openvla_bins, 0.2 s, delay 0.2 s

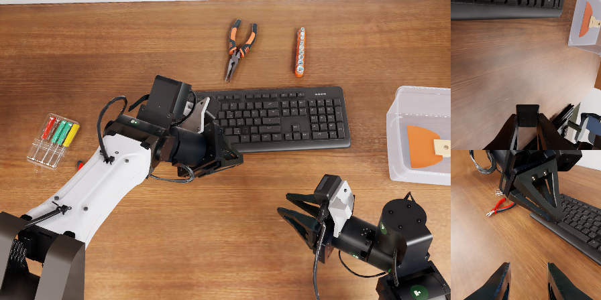R 104 91 739, -82 -36 45, 55 -71 44, 27. L 16 18 810, 74 20 64, 67 -32 -67, 15. Camera 897, 1 -36 -93

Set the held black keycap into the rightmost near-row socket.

138 128 130 119 146 149 72 131 118 141 128 102 136 32
